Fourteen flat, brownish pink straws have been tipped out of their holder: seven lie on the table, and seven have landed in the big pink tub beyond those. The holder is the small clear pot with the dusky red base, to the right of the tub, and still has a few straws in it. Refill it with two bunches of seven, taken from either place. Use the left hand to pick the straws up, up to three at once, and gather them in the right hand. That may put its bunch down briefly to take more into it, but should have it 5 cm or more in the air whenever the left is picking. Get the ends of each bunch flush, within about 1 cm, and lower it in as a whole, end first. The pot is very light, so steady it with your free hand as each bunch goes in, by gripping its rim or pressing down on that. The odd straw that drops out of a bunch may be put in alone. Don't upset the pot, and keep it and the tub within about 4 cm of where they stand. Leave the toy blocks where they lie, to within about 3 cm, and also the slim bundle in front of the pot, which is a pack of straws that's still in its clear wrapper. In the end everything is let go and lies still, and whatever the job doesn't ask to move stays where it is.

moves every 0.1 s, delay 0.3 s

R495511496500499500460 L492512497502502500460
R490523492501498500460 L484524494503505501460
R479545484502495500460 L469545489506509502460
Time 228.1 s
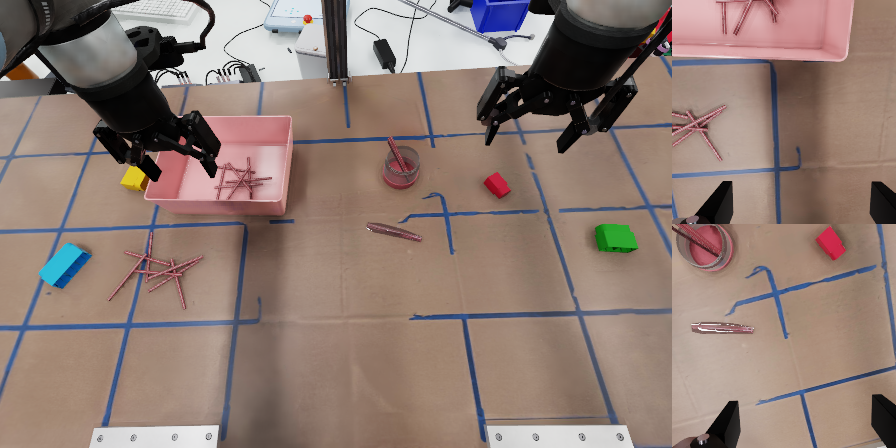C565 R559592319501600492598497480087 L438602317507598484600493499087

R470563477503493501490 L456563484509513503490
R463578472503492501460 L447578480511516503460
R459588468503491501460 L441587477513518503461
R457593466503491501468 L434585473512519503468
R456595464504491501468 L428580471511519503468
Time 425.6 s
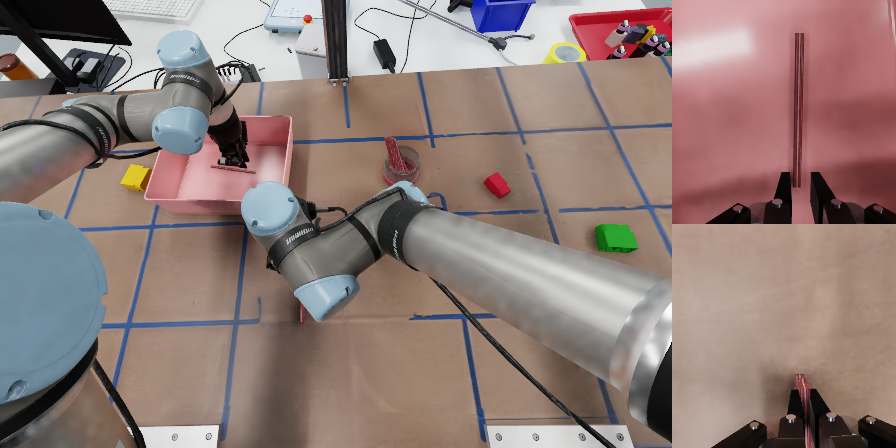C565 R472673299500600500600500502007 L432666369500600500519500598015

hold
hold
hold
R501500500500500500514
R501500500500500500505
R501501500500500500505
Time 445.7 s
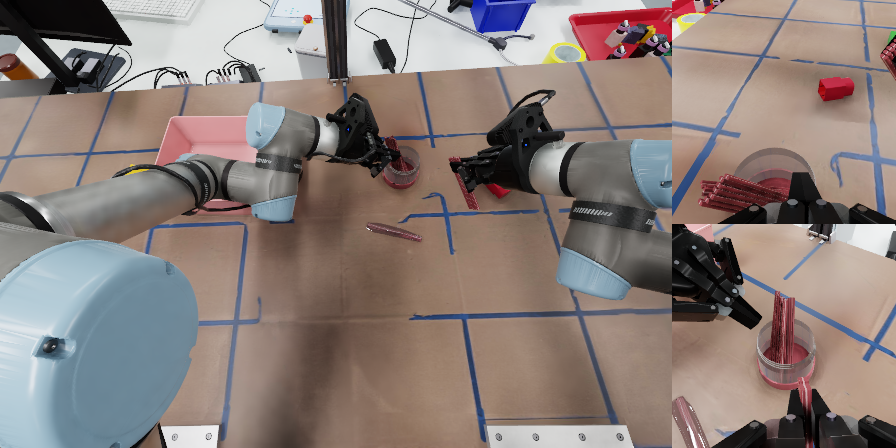C565 R553636344454571554576500564007 L527647358580557519523500403000

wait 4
R493494510503500503493 L501505500
R486489520506501505493 L501511499
R472479539513502510493 L502517499
R461471555518503514493 L503521499
R455473562521504516493 L502521499
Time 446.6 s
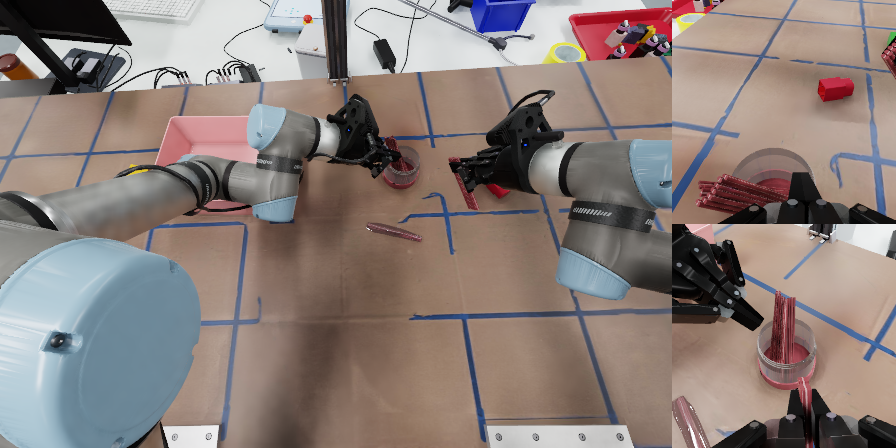C565 R552636344454570555577500564007 L528648358580557519523499403000

R452478565523504518493 L502519499
R452485562523504518493 L501515499
R454492560523504519493 L501512499
R461496549520503516493 L500509499
R469499539516502513493 L500507499
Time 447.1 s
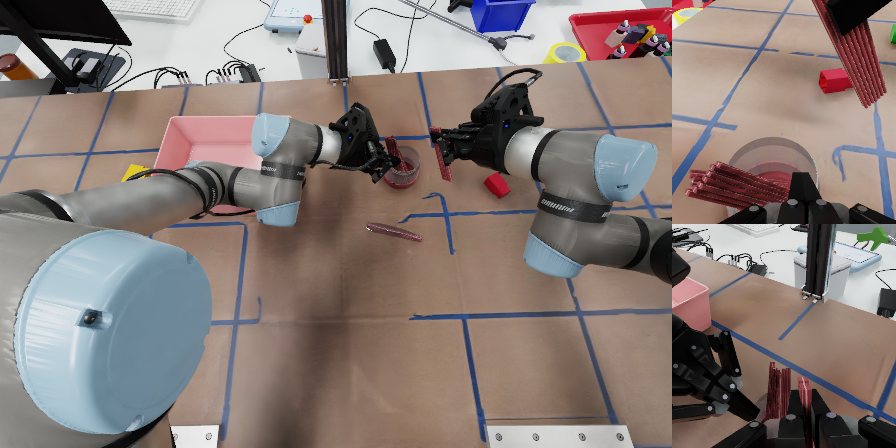C565 R540628362447550569579499561007 L528654357580557519523499403000

R479501525511501509493 L500505499
R487501515507501505493 L500504499
R493501508504501503493 L500503499
R497501504 L500502499
R498501502
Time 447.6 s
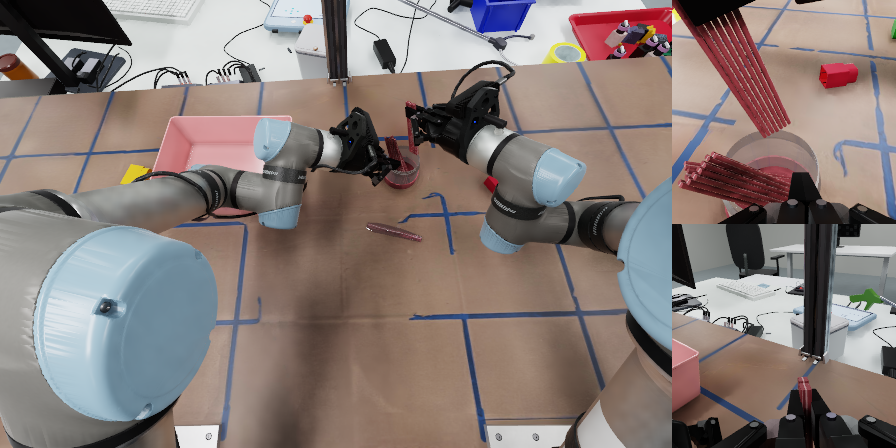C565 R530627375444529577581500559007 L528656357580557519523500403000

hold
hold
hold
hold
hold
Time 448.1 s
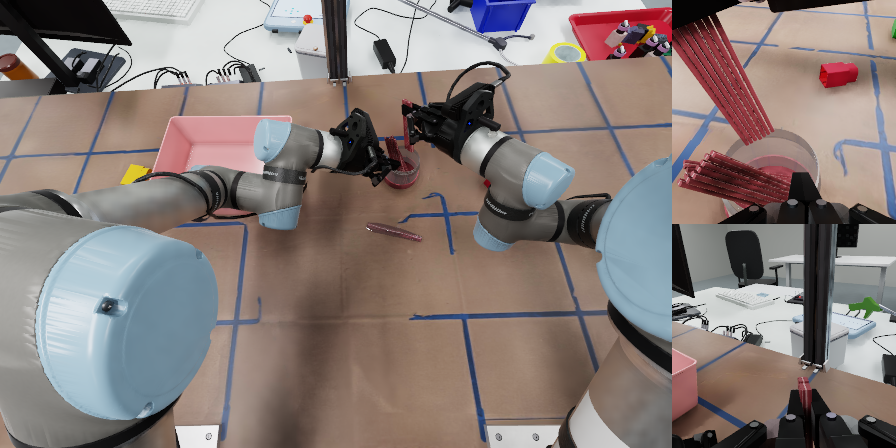C565 R529627376444527578581500558007 L528656357580557519523500403000

hold
R501504499
R502507498
R503513498
R504518497
R504523497
R505526498
R504528499
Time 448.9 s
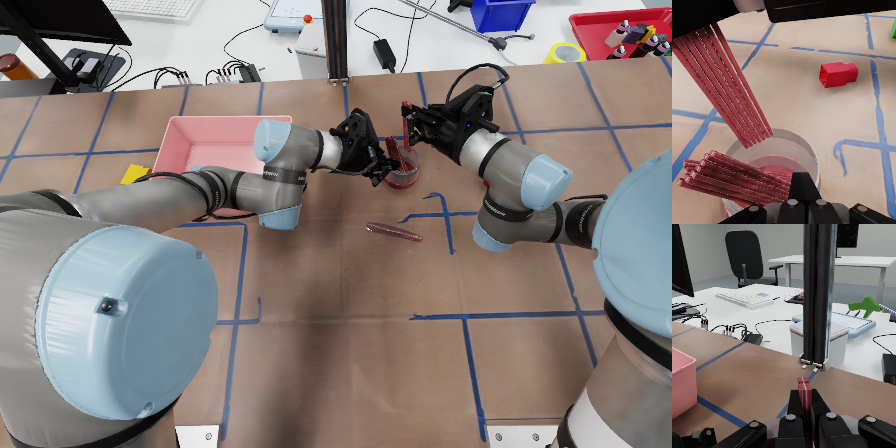C565 R530628376444527578581500558007 L528656357580557519523500403000

R504530499
R503531498
R502531498
R502529498
R501526498
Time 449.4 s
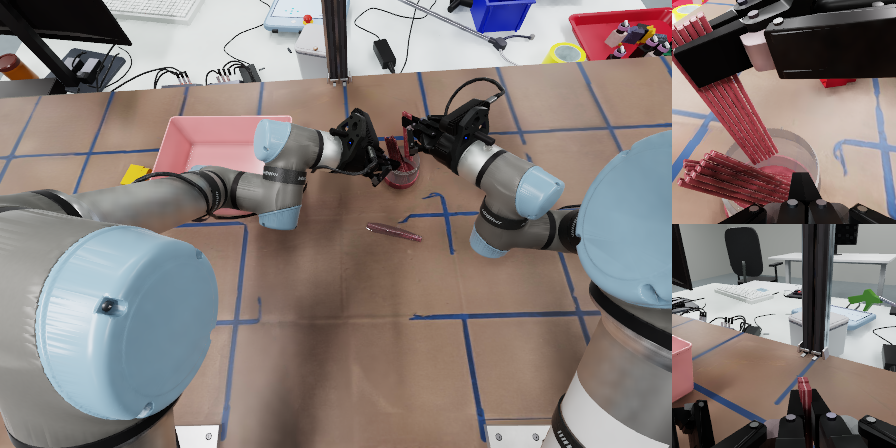C565 R531637375444527578581500558007 L528656357580557519523500403000

R501519498
R501512499
R501506499
R501503500
hold
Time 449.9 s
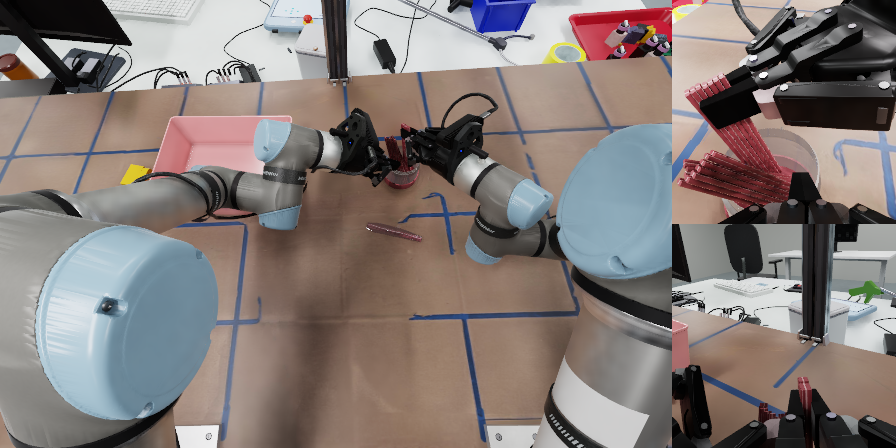C565 R531644374444527578581500558007 L528656357580557519523500403000

hold
hold
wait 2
R500500500500500500514
R500499499500500500509
R500499499500500500509
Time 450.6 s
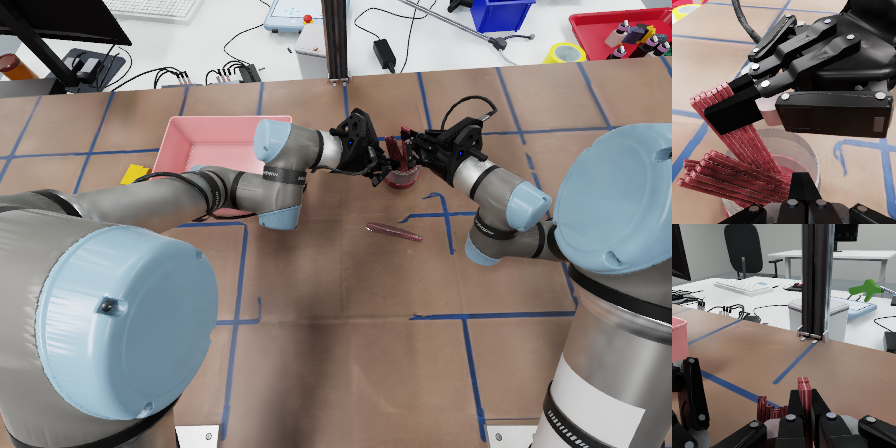C565 R531646374444527578581500558007 L528656357580557519523500403000

R500499499500500500509
R504496493
R508492488
R515487479498499499500
R521483471497499498500
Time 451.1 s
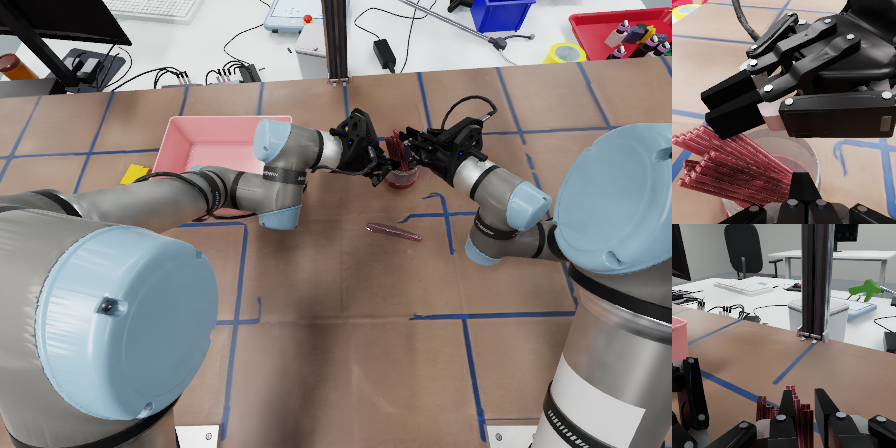C565 R531646374444527578581500558016 L528656357580557519523500403000

R537481455487497490500
R551480440478496483500
R560481431471494477500 L500497500
R564482424467493475500 L500493500
R555487432471494478500 L494481499
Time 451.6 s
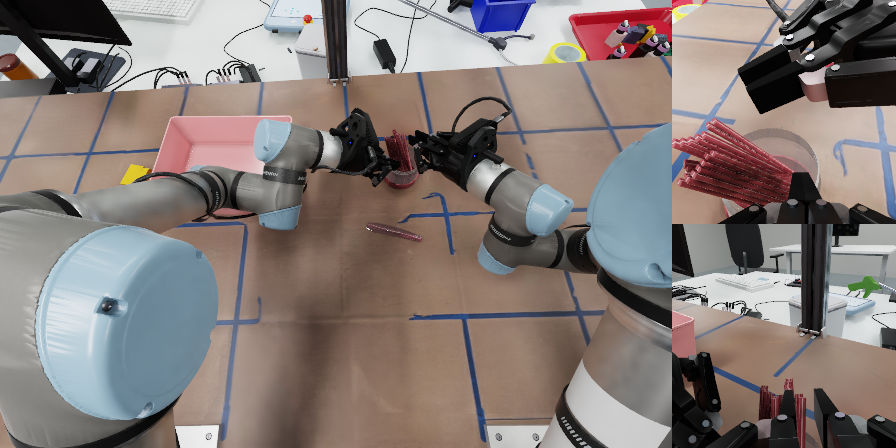C565 R539641366444535576581500559016 L528656357580557519523500403000

R546490440475494481500 L488469497
R532493455482496487500 L485463497
R519496470488497492500 L482462498
R510498483493498496500 L486471498
R505499491496499498500 L490480499
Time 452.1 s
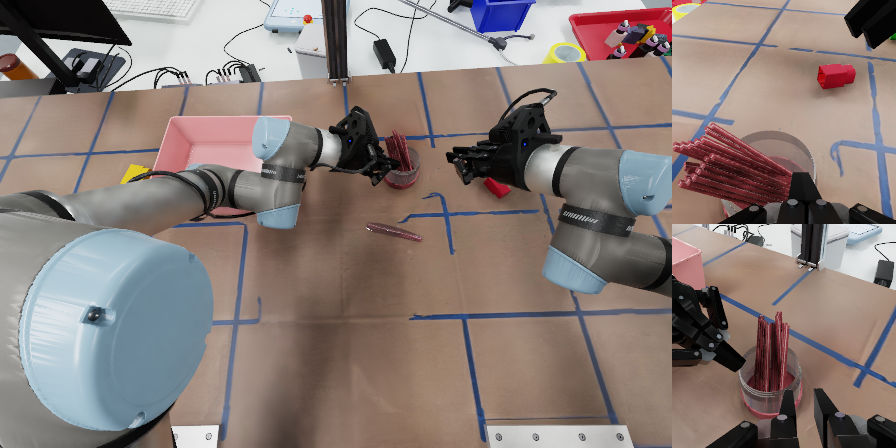C565 R554637350451563560577499563016 L528653357580557519523499403000

R502500496 L494487500
R501500498 L497492501
L498494501
L499495501
L499497501
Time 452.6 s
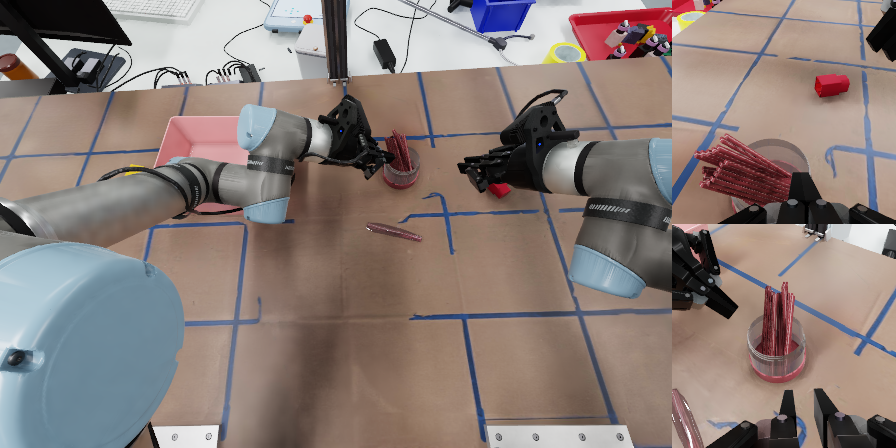C565 R557636344454570554576501565016 L524646356580557519523499403000

hold
hold
hold
hold
hold
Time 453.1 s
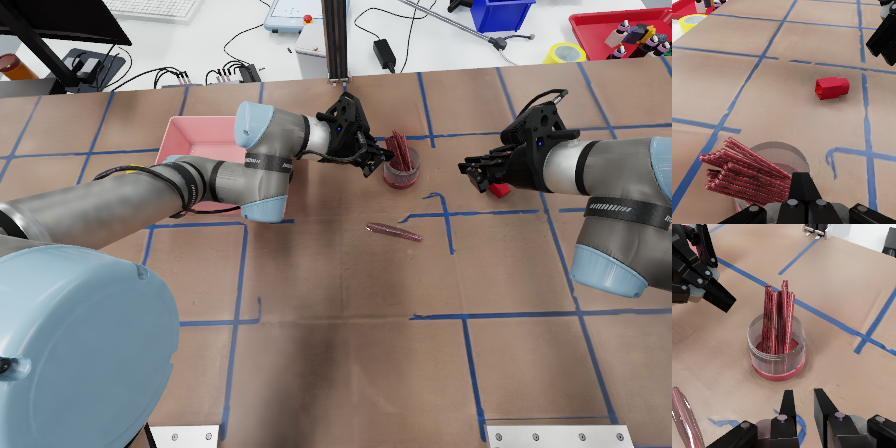C565 R558636344454571553576501565016 L523645356580557519523499403000

R503494495500500500540 L491493498500500500540
R507488491500500500540 L482485495500500500540
R510484487500500500540 L468473492500500500540
R512482484500500500540 L456462489500500500540
R510486487500500500537 L458464489500500500540
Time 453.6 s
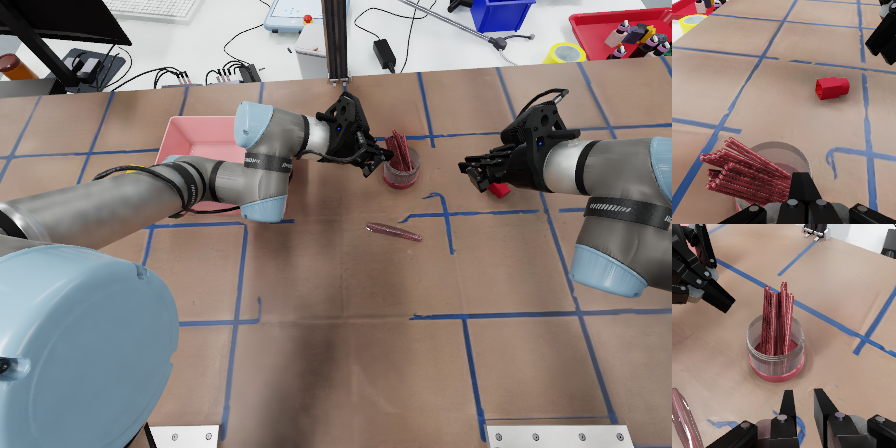C565 R558635344454571554576500565016 L523644356580557519523499403000

R507490491500500500523 L462468490500500500534
R504495494500500500511 L474478493500500500526
R502498497500500500511 L484487496500500500526
R501499498 L492493497500500500511
L496496499
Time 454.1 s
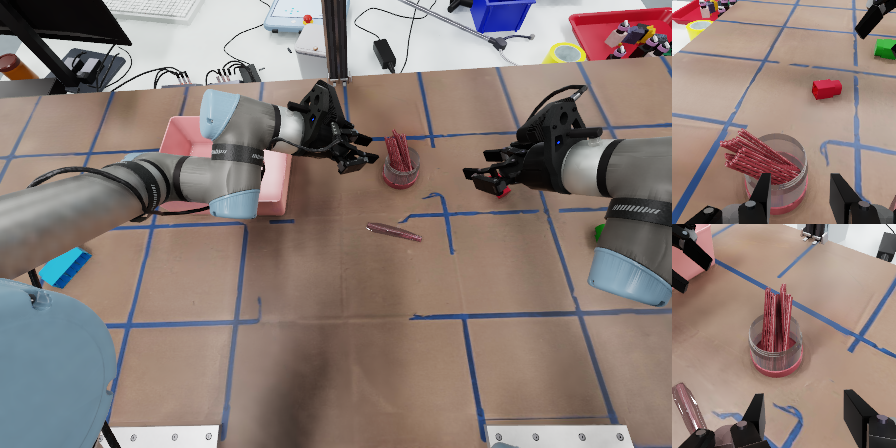C565 R561631341454570554576500565064 L511634353580557519523500403056

L498498499
hold
hold
hold
hold
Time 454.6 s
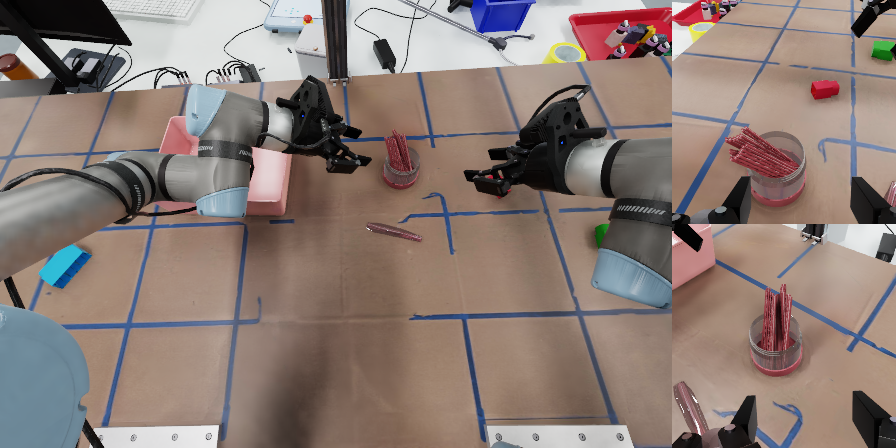C565 R561630340454570554576500565067 L509633353580557519523500403067

hold
hold
hold
hold
hold
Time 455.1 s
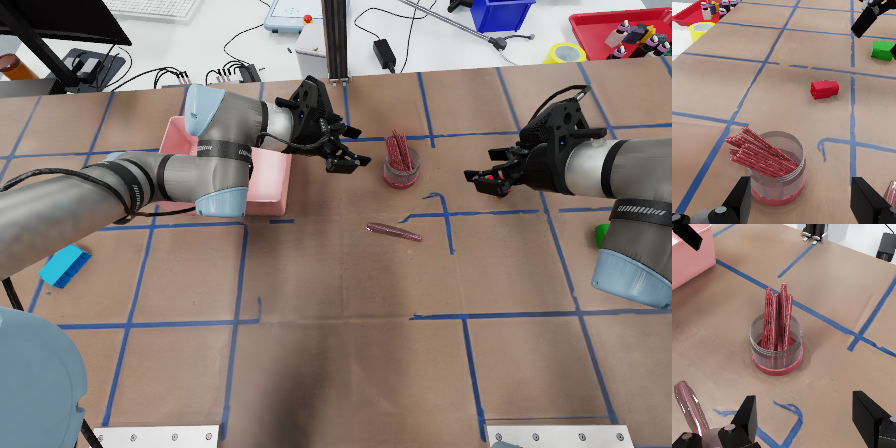C565 R561630340454570554576500565067 L509632353580557519523500403067

hold
hold
hold
hold
hold
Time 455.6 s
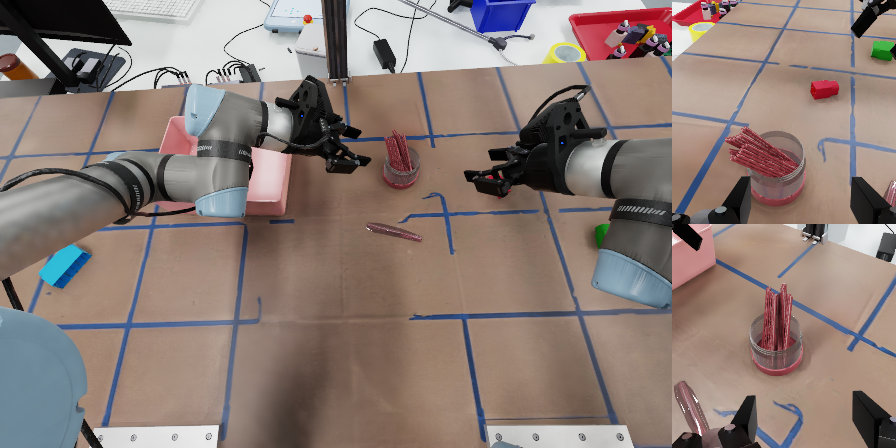C565 R561630340454570554576500565067 L509632353580557519523500403067

hold
hold
hold
hold
hold
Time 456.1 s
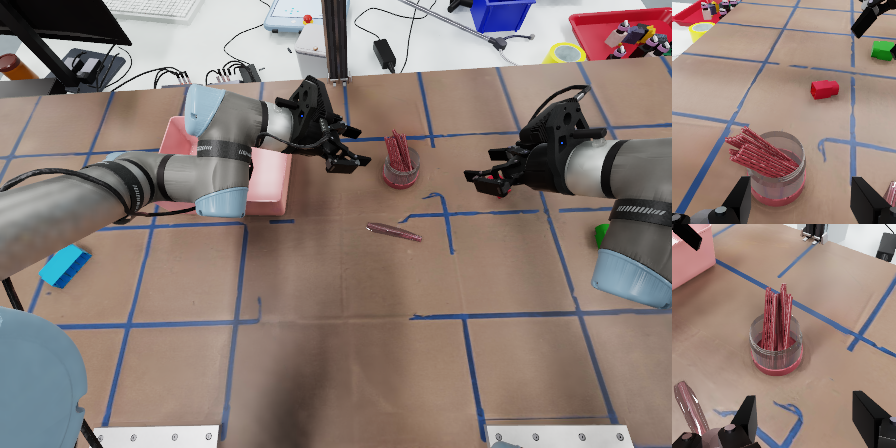C565 R561631340454570554576500565067 L509632353580557519523500403067

done
